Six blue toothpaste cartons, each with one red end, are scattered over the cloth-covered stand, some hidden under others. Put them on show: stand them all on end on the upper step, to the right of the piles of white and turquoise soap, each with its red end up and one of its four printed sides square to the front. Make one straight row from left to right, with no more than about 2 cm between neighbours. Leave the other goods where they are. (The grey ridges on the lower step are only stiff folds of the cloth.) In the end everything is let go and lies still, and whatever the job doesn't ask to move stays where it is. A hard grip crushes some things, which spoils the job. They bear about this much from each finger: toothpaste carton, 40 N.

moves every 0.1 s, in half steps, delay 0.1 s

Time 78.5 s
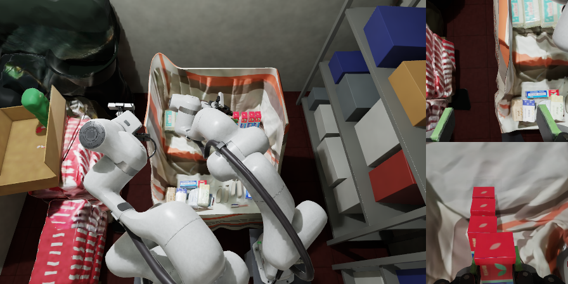C561 R538777435592540502504495400035e525692342 L430715370499588547600501501091e502675244

R508516525509502493490
R501506518507500495490
R496496513506498497490
R493492511
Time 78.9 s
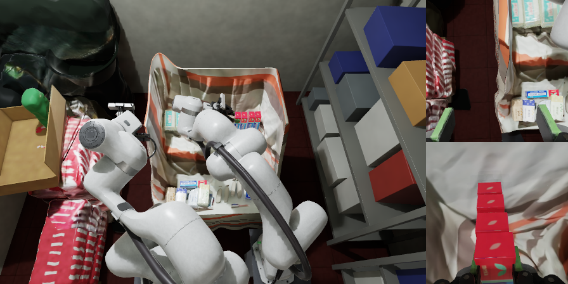C561 R540782438593538501502498400035e525698345 L430715370499588547600501501091e502675244

R495490509
R495490509
R495490509
R495490509
R495492507
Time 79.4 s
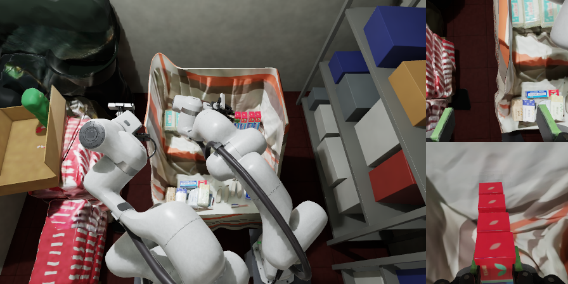C561 R540781438593537502502499400035e525699345 L430715370499588547600501501091e502675244

R495494505
R496498501
hold
hold
